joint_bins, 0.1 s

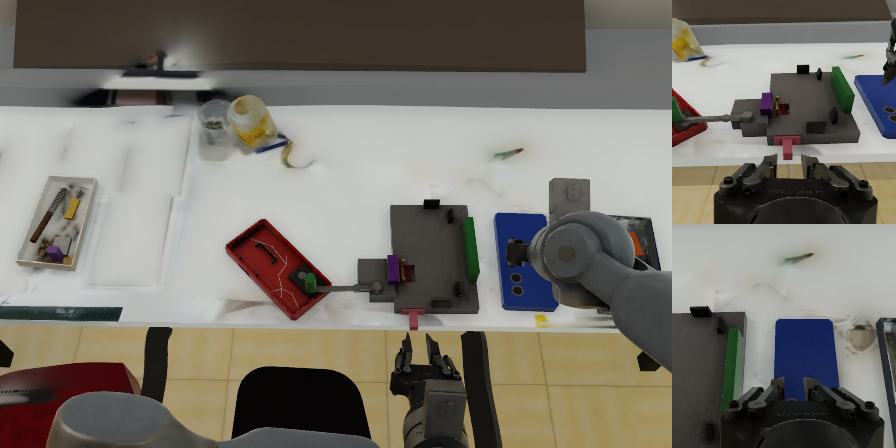R joints 3 44 -50 81 111 -34 45, 648 -264 57, 50 -2 -87, -3 -100 0, 21. L joints 7 -84 72 -87 -84 -11 -82, 517 -101 36, 85 0 -53, -3 -100 -5, 27. Camera 113 15 965, 54 0 -84, 1 -100 0

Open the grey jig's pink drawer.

128 128 128 128 128 128 128 50 129 128 127 133 127 126 133 64
